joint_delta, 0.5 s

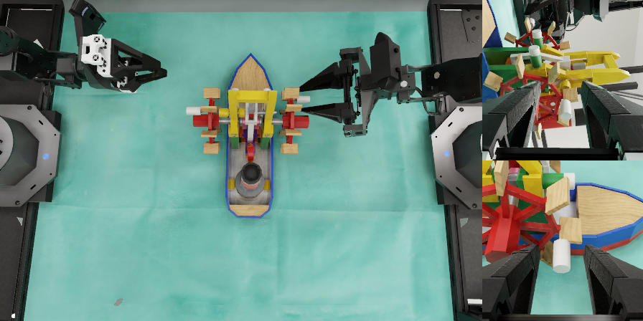R joints -32 7 66 -36 -55 10, 98 -118 91, 1 94 -34, 100 -1 -1, 32. L joints 54 19 67 -125 92 91, 138 159 135, -1 -100 6, -7 6 100, 32. Camera -133 2 687, 19 1 -98, 1 -100 -1

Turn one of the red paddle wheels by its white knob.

R506506493507500498501 L521487510498499498501
